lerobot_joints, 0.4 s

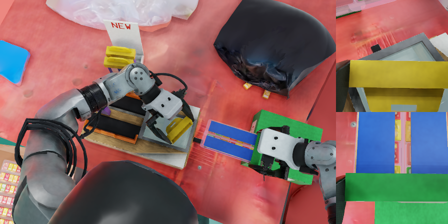R joints -67 -67 68 19 31 -9 68, 275 -150 146, -8 56 -83, 99 16 1, 73. L joints -52 44 -50 25 -28 -9 -75, 238 32 118, -28 -82 -51, -95 30 3, 74. Camera 115 -1 788, 22 11 -97, 46 -89 0
{"right_j1.pos": -67.3, "right_j2.pos": -67.3, "right_j3.pos": 67.6, "right_j4.pos": 18.8, "right_j5.pos": 31.3, "right_j6.pos": -9.4, "right_j7.pos": 68.3, "right_grip.pos": 90, "left_j1.pos": -51.9, "left_j2.pos": 44.4, "left_j3.pos": -50.2, "left_j4.pos": 24.7, "left_j5.pos": -28.3, "left_j6.pos": -8.5, "left_j7.pos": -74.9, "left_grip.pos": 90}

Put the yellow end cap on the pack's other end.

{"right_j1.pos": -81.1, "right_j2.pos": -72.5, "right_j3.pos": 66.1, "right_j4.pos": -6.1, "right_j5.pos": 38.8, "right_j6.pos": 24.0, "right_j7.pos": 64.6, "right_grip.pos": 77, "left_j1.pos": -54.5, "left_j2.pos": 66.0, "left_j3.pos": -43.2, "left_j4.pos": -12.7, "left_j5.pos": -41.2, "left_j6.pos": 30.5, "left_j7.pos": -53.6, "left_grip.pos": 78}
